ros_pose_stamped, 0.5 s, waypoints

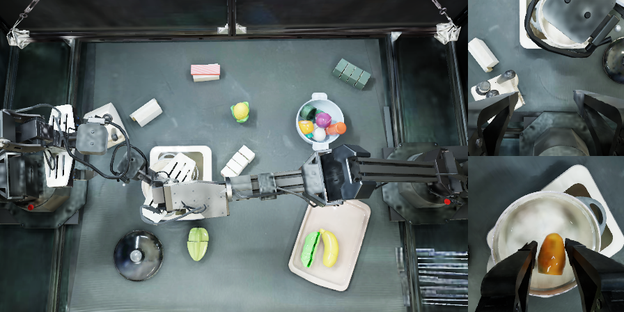R -5 152 87, 28 21 -94, 83 -55 12, 28. L 34 286 209, 2 -35 -94, -100 -1 -1, 61. Camera -155 -1 994, 23 0 -97, -1 -100 0
right_pose: {position: {x: -0.0051, y: 0.1521, z: 0.0866}, orientation: {x: -0.862, y: -0.476, z: -0.175, w: 0.026}}
right_gripper: {position: 0.0285}
left_pose: {position: {x: 0.0335, y: 0.2858, z: 0.2088}, orientation: {x: 0.700, y: -0.691, z: 0.131, w: 0.122}}
left_gripper: {position: 0.0610}

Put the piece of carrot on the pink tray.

right_pose: {position: {x: -0.0042, y: 0.1576, z: 0.1410}, orientation: {x: -0.854, y: -0.477, z: -0.197, w: 0.064}}
right_gripper: {position: 0.0000}
left_pose: {position: {x: 0.0331, y: 0.2860, z: 0.2087}, orientation: {x: 0.700, y: -0.691, z: 0.130, w: 0.122}}
